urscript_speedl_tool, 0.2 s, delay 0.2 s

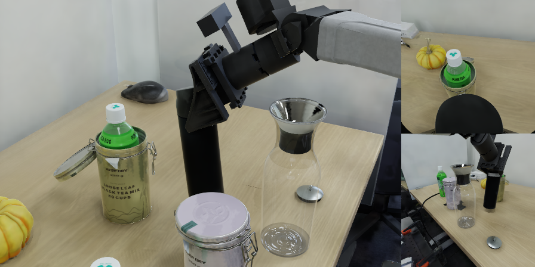R -4 363 720, -83 52 19, 25 5 97, 61. Camera 555, 0 48 88, 100 0 0

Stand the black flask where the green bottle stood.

speedl(in_tool([-0.071, 0.111, -0.059, 0.10, 0.08, -0.06]), a=5)
rq_move(185)
